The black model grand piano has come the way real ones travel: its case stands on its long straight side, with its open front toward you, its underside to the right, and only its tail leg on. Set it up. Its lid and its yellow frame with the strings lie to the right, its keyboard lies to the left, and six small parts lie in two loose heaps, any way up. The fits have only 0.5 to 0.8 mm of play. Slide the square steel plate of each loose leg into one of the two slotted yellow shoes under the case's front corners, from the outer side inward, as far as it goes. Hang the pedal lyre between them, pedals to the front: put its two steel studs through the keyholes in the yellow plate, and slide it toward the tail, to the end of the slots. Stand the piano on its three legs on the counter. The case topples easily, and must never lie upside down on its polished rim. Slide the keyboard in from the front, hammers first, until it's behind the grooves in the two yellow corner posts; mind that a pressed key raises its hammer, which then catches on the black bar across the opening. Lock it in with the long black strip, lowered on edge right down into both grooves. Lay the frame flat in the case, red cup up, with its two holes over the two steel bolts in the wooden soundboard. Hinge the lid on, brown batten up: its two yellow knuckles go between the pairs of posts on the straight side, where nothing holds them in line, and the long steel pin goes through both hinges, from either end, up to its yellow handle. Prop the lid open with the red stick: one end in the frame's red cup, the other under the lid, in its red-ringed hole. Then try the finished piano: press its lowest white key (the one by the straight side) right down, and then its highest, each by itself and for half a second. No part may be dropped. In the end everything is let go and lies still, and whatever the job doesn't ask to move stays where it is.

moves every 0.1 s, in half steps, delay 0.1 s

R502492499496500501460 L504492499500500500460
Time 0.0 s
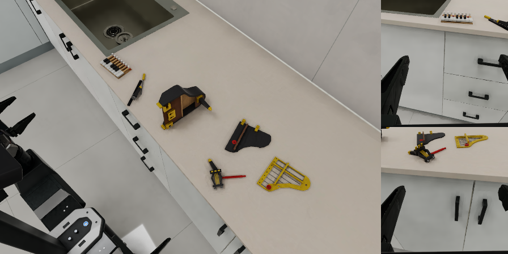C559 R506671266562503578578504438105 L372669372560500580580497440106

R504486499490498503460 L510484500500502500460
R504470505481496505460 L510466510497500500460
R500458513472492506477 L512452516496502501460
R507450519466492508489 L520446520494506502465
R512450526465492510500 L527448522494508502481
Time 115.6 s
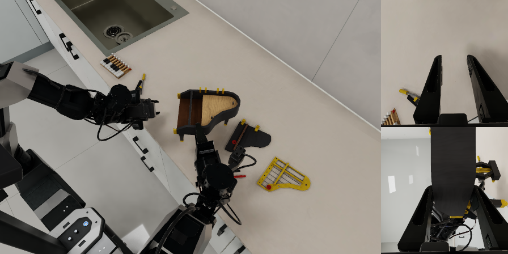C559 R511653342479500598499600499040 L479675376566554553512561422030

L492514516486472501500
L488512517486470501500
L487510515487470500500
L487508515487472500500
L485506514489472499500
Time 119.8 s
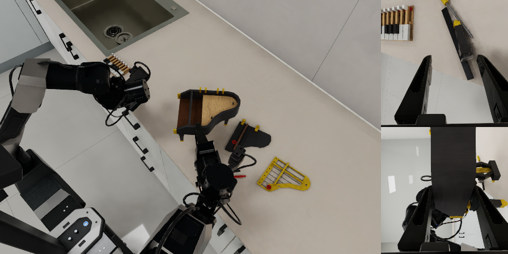C559 R511653342479501598499600499040 L454676394505571570564551443054

L502500509488528514500
L499498508493518508500
L499498506495512504500
L500502503497506502500
hold
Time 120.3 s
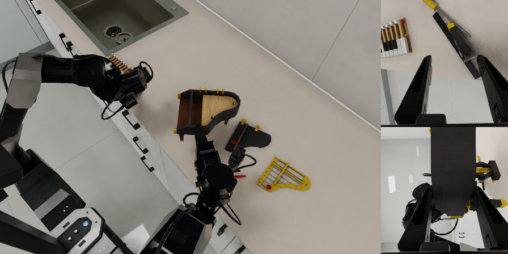C559 R511653342479501598499600499040 L455676395510576564551552431054

hold
hold
L501512504497500502500
L503524510494500505500
L504532515492500506500
L504532515494498505500
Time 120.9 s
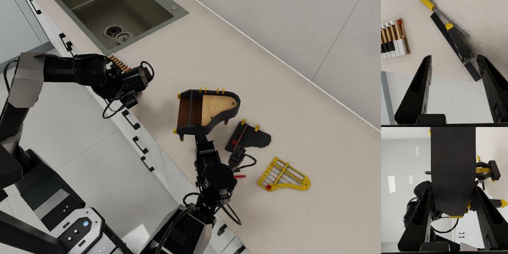C559 R511653342479501598499600499040 L455680396509578562550550429054

L504526512495498504500
L505520509495500504500
L503516508
L502514509498500504500
L502512506
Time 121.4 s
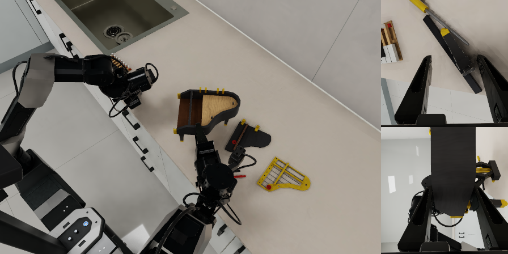C559 R511653342479501598499600499040 L456684399506580559549549428054

L502514506
L501518504498500504500
L499518506
L498518504
L498518501
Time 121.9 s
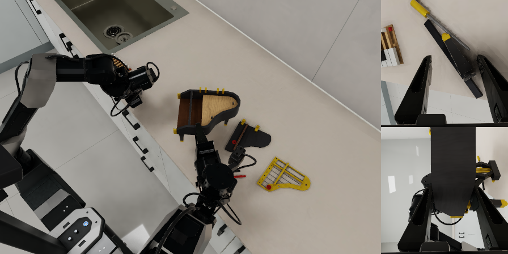C559 R511653342479501598499600499040 L457684399507580559549549428054

L497518502496500505500
L497518502496500505500
L498518501
L497516500
L497516500
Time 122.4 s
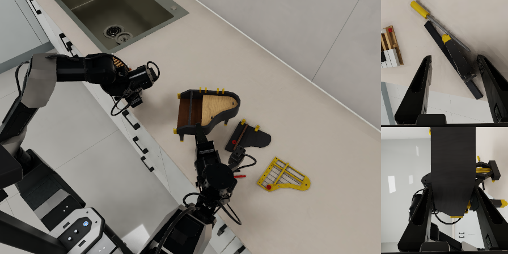C559 R511653342479501598499600499040 L457684400507580559549549428054

L497516500
L497516500
L497516500
L497516500
L497516500
L497516500
L497516500498500504460
L497516500498500504460
L494510499499500506460
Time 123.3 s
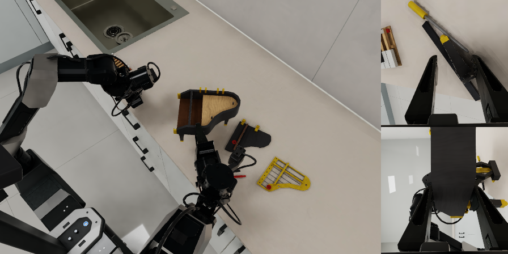C559 R511653342479501598499600499040 L457686400506581559549549428022

L496502501500500503478
L500502497498500501488
L499502496498500501489
L499502496498500501489
L499482496500502497490
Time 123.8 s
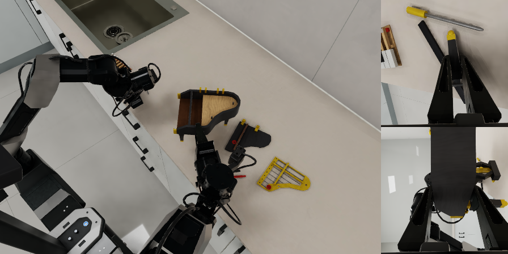C559 R511653342479501598499600499040 L457686400505581559549550428012

L501462494502502493490
L502446496504500492490
L504434502509500488490
L510446503507500487490
L506464501505500491490
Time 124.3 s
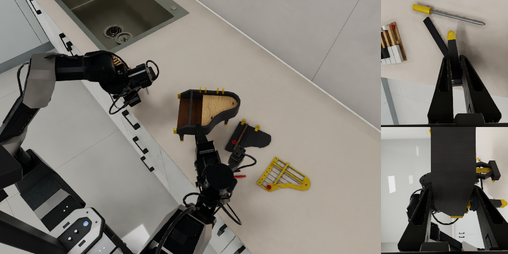C559 R511653342479501598499600499040 L456681399506581559549549427012

L505476504504500492490
L504478502505500494490
L505478504505500494490
L504478502504500495490
L504482502
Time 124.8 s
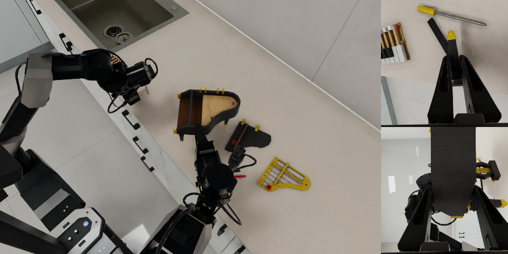C559 R511653342479501598499600499040 L456679399507580559549549428012

L503488500
L500494500
hold
hold
hold
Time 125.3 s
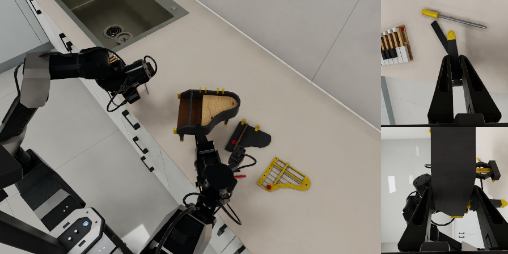C559 R511653342479501598499600499040 L456678400508580560550549428012

hold
L501502502498496494490
L501504502495492491490
L504504502492484483490
L506504501488478479490
L507504502486476475490
L507502502485476474490
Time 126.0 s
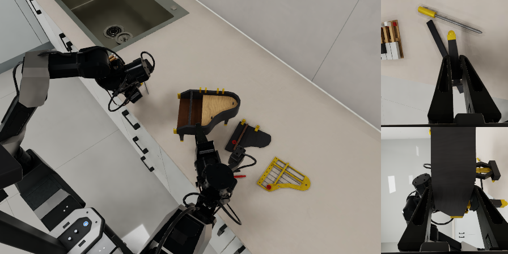C559 R511653342479501598499600499040 L458679399512582555565535433012

L507500502485474474490
L507502502483474475490
L508502501483474475490
L510500503484474477490
L508498501484474477490
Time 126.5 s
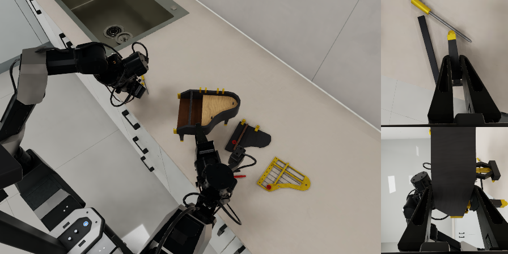C559 R511653342479501598499600499040 L460679398519586547584510447012

L508500501484474477490
L510498503482474476490
L508498501483474478490
L508496504483474478490
L508494501483476478490
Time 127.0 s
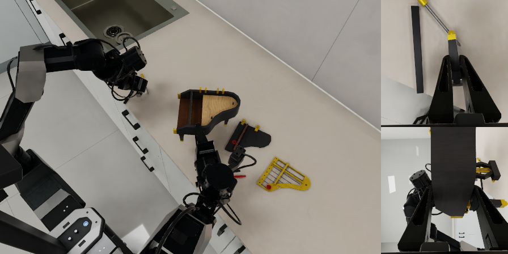C559 R511653342479501598499600499040 L463679397528588539594485468012

L507496502481474479490
L508496501480474480490
R489498509 L508496501480476480490
R479496516500500503490 L510494503480476480490
R456492529501502507490 L510492503483476481490
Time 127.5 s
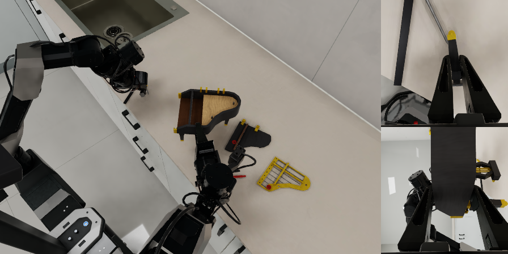C559 R510653343480501598498600499040 L465678397536588530593465494012

R441490541502504509490 L508494501482476483490
R446490532 L504496499486484488490
R441488528504500505490 L504494502489486489490
R439486529503506508490 L505494504486484488490
R432484530505502509490 L504494502486484488490
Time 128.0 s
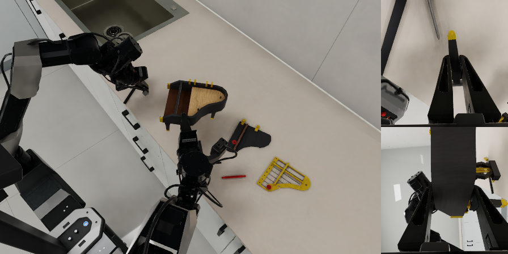C559 R498651351487499599491600500040 L467676396541588525588455513012

R424484523503500510490 L505494504485482487490
R426484522503504510490 L507490502481480485490
R438486515503500508490 L504494502487486490490
R453488508504498505490 L505494504486484488490
R471490505504502505490 L507490499479478486490
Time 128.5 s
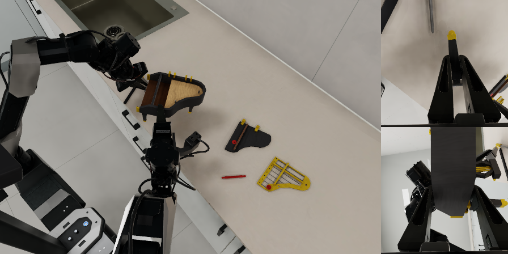C559 R483650355488497599484599501040 L469675396547586519580449532012

R482490503 L506488501476476486490
R487492503 L507488502476478486490
R497492502 L507486502478478484490
R498492501 L508486504476478486490
R498492501 L506486501475478487490
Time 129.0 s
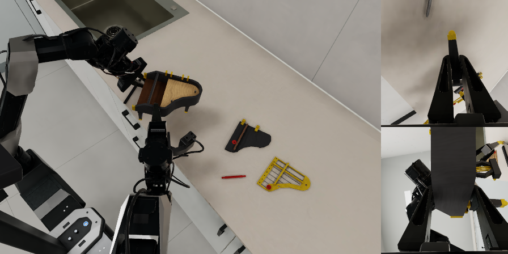C559 R482649356490497599483599502040 L471672395555583511564450558012

R498494501 L507486502475478487490
R497494500 L507486502476480486490
R499496498 L507484502476480486490
L504486502473480488490
L504484502473480488490
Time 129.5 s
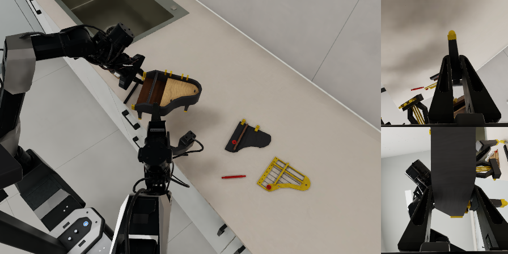C559 R481649356489496599483598502040 L473669394563578503546460579012

L504484502474480490490
L504482502474480490490
L504484502474482490490
L502484503475484491490
L500490503484490495490
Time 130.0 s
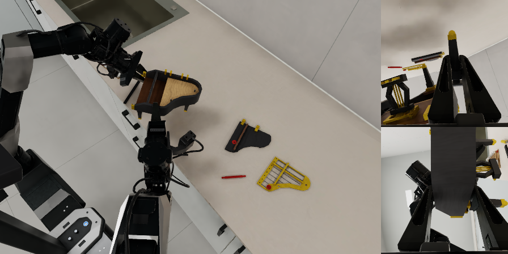C559 R481648356489496599483598502040 L474665393569573497529477593012

L501488502484490495490
L503486500478486492490
L502488503485490494490
L498492504492496496490
L500496503493496498490
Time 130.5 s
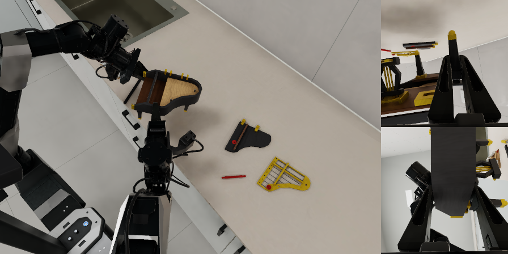C559 R481648356489496599483598502040 L475662393572569493521487597012

L498498504494496499490
hold
hold
hold
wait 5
L499498493
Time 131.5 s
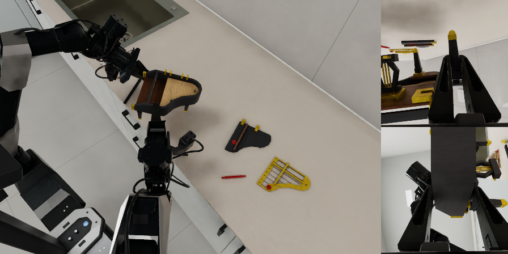C559 R481648356489496599483598502040 L475662394572568493520490598012

L499496486498502501490
L498492484498504501490
L500496487
L500494487498504501490
L498494484
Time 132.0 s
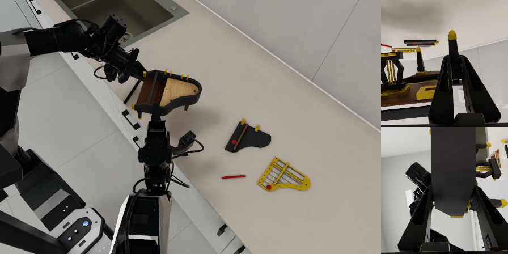C559 R481648356489496599483598502040 L474662392571569491521492598012

L499492483498504501490
L500496487
L502496493
L502498496
L502498496
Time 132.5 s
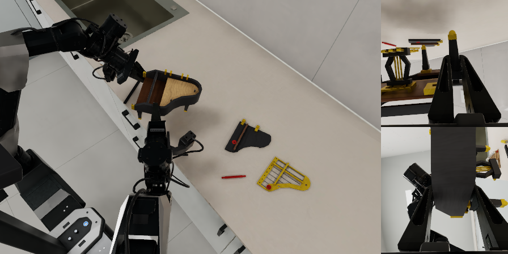C559 R481648356489496599483598502040 L473661390571570489522493597012

hold
hold
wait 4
L500504500500502503490
L500506503498506504490
L501502502
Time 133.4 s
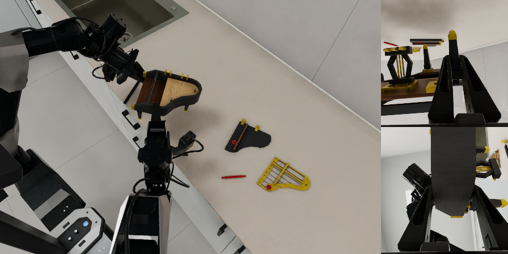C559 R481648356489496599483598502040 L473660389570570487525493597012

L503502500
L500498497
L499496496
L499496496
L499494496
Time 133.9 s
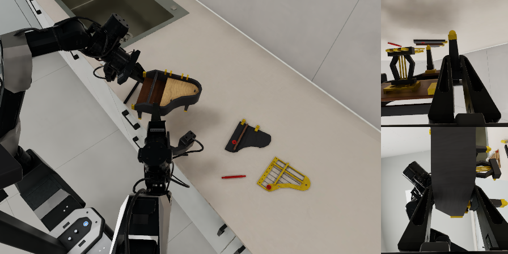C559 R481648356489496599483598502040 L474660388569570486526494596012

L498496494
L498496491
L497496490
L499498488
L499498488
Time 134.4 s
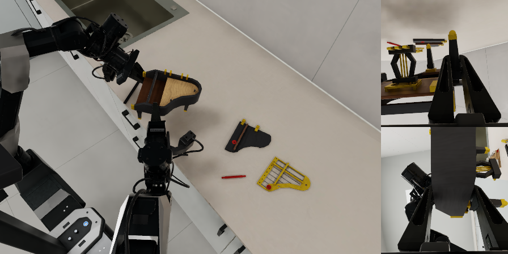C559 R481648355489496599483598503040 L474660388570571488524493597012

L500498487
L500498487
L500498487
L500498487
L500498487
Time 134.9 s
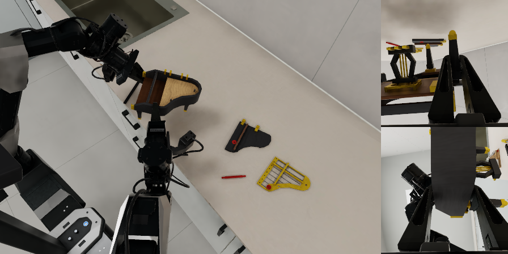C559 R481648355489496599483598503040 L473660388570571488523493597012

L501498489
L501498489
L500500490
L501498492
L501500492
L501500492
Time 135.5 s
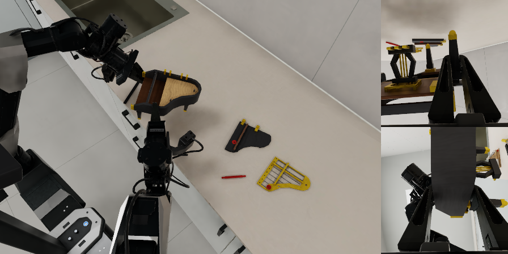C559 R481648355489495599483598503040 L473660388570571488523493597012

L501500492
L501500492
L501500492
L501500492
L501500492
L501500492
L501502494
L500504497
L503502500
L502502503
L502504506
L500506510
L501508512
L500510513
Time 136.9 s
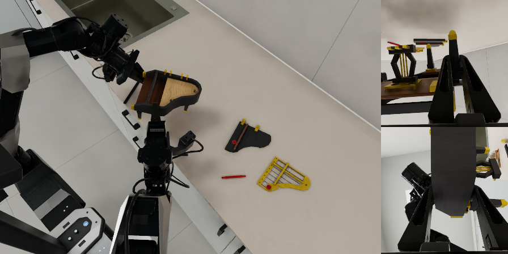C559 R481648355489496599483598502040 L474660388569571486525494597012

L499506516498502501490
L500504520498504501490
L500502520
L499504518
L499504518
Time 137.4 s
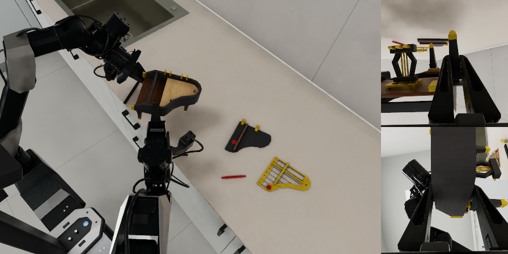C559 R481649356489496599483598502040 L474661388568571482529496596012

L497504520
L497504520
L496504518
L498504517
L498502514
L499502511
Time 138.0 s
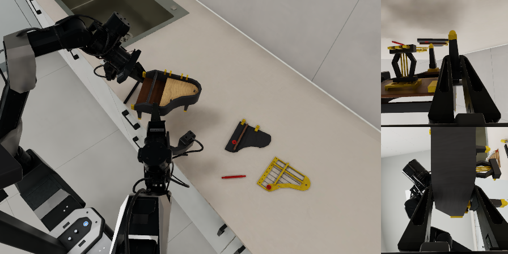C559 R481648356489496599483598502040 L474661389569571482529496596012

L499502508
hold
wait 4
L500500500
L500498500499502498490
L500498497
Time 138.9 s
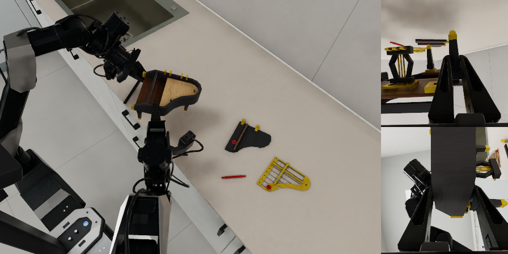C559 R481648356489496599483598502040 L474661390569571483528495596012

L499500496
L499498493
L499498488
L500492490
L501492489
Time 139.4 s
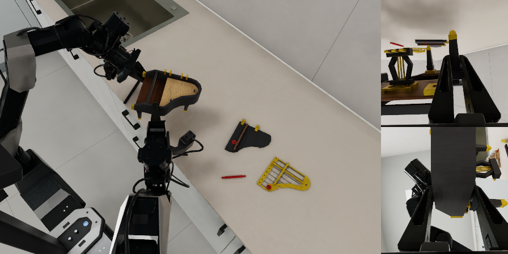C559 R481648356489496599483598502040 L473661389569570483528495596012

L500492487
L499492486
L498492484
L498496484
L499498486
